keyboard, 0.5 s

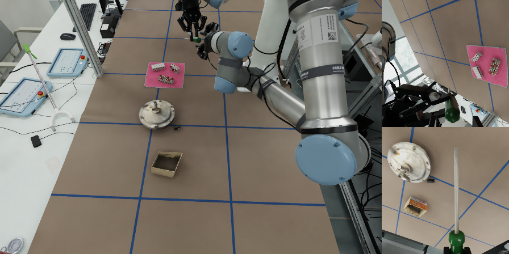R 12 602 920, 11 75 -65, 93 15 34, 23. L 38 573 857, -37 48 80, -33 73 -59, 50. Camera 1002, 0 81 58, 100 0 0

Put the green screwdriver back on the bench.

R> x23 L> x1
